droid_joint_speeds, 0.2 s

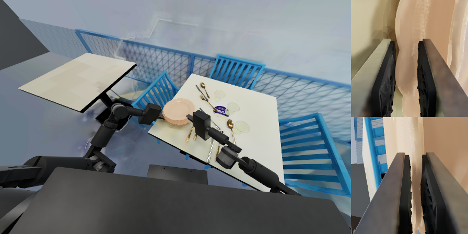R joints 113 -83 27 98 -12 -43 -52, 517 -41 89, 70 60 -38, -28 -25 -93, 4. L joints -101 -93 115 -103 -33 74 -53, 542 130 21, 32 -70 -64, 27 -58 77, 11. Torso joints 503. Base. Head 6 54. Camera 152 8 609, 56 6 -82, 10 -99 0

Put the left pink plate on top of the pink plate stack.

[-0.03, 0.01, -0.10, 0.03, 0.00, 0.02, 0.04, 1.00, 0.00, 0.00, 0.00, 0.00, 0.00, 0.00, 0.00, 1.00, 0.000, 0.000, 0.000, 0.00, 0.00, 0.00]
